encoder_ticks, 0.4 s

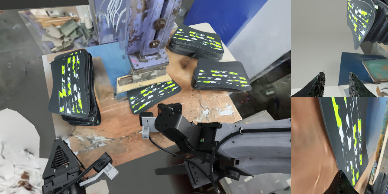R joints 52 78 10 17 39 -52, 233 -190 23, 79 -2 -61, 61 1 79, 0. L joints -94 108 50 -91 -78 -60, 154 110 150, 99 10 -11, -11 -2 -99, 29. Camera 60 2 574, 36 -24 -90, -28 -95 14
2645,2936,2159,2238,2491,1452,0,978,3272,2615,1011,1159,1365,29

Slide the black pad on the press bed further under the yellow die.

2611,2926,2116,2300,2465,1411,0,978,3272,2615,1011,1159,1365,30
